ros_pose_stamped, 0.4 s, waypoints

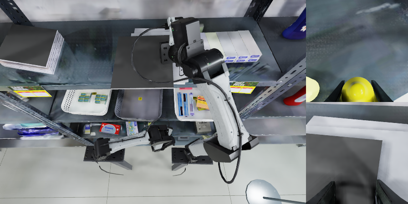R 318 -79 823, 81 28 -52, 29 -95 -8, 44. L 229 -132 40, 74 -30 -60, -38 -93 -1, 27. Camera -125 -44 1241, 46 3 -89, 3 -100 -2
right_pose: {position: {x: 0.3181, y: -0.0792, z: 0.8232}, orientation: {x: -0.865, y: -0.106, z: -0.478, w: 0.106}}
right_gripper: {position: 0.0441}
left_pose: {position: {x: 0.2288, y: -0.1317, z: 0.0401}, orientation: {x: 0.877, y: -0.173, z: 0.441, w: 0.082}}
left_gripper: {position: 0.0266}

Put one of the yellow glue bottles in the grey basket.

right_pose: {position: {x: 0.2977, y: -0.0657, z: 0.8066}, orientation: {x: -0.878, y: -0.112, z: -0.453, w: 0.107}}
right_gripper: {position: 0.0444}
left_pose: {position: {x: 0.2289, y: -0.1319, z: 0.0404}, orientation: {x: 0.877, y: -0.175, z: 0.439, w: 0.085}}
left_gripper: {position: 0.0000}
